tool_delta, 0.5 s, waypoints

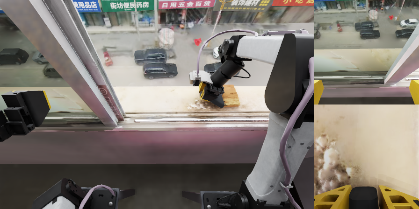R 186 532 341, -39 92 -9, 3 11 99, 27. L -268 232 146, 0 56 83, 100 0 0, 94. Camera 548, -1 88 48, 100 1 0

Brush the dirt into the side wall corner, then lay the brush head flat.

R497497495500499501525 L500500500
